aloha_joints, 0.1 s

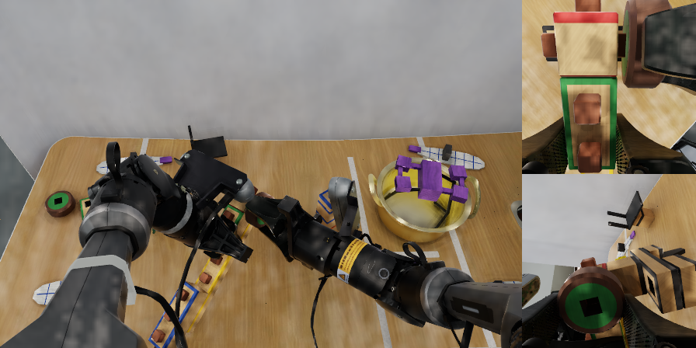R joints 10 83 -13 -47 -58 101, 259 43 152, 61 76 -21, -1 -26 -97, 51. L joints 7 69 -40 -32 55 62, 239 98 118, 21 -40 -89, -60 -77 20, 31. Camera -51 43 661, 60 0 -80, 0 -100 0
[0.122, 1.212, -0.705, -0.561, 0.968, 1.077, 0.31, 0.177, 1.440, -0.232, -0.828, -1.006, 1.756, 0.51]

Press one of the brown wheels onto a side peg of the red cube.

[0.112, 1.204, -0.696, -0.569, 0.997, 1.091, 0.19, 0.194, 1.470, -0.238, -0.798, -1.032, 1.738, 0.38]
